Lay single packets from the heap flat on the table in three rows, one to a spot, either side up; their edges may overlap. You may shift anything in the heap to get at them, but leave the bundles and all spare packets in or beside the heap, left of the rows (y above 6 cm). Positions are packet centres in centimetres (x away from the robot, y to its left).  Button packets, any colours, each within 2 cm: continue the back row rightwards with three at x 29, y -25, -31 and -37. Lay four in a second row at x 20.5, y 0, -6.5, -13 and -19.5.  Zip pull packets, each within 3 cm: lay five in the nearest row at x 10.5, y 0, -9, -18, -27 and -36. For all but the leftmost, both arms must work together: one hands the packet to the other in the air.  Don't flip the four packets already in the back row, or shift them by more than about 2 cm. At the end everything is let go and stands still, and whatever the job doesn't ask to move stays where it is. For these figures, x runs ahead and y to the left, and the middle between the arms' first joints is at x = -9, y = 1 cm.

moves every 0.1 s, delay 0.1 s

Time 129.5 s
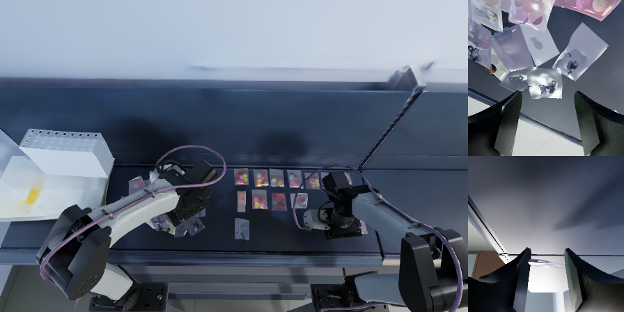C558 R598721317521598502496499600040 L471714325483594529582497557063

R499515492 L499501498
R499512492
R500509492
R500507492
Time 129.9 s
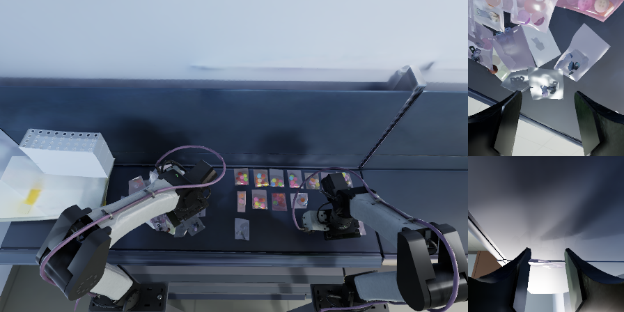C558 R598723318521598502496499600040 L471714325483594529582498557063

R500506491498502501500
R500506490497502501500
R500506490497502501500
R500505491497501501520
